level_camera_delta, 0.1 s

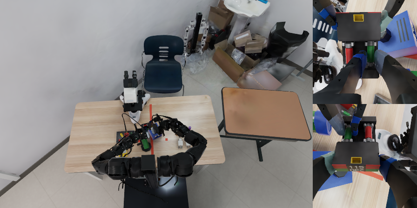R -58 1205 524, -77 61 22, -30 -63 71, 54. L -94 1221 502, 58 48 66, 29 63 -72, 11. Camera 1380, -2 86 50, 100 2 0

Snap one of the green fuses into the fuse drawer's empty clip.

R502501502500500499459 L497501501500498500513
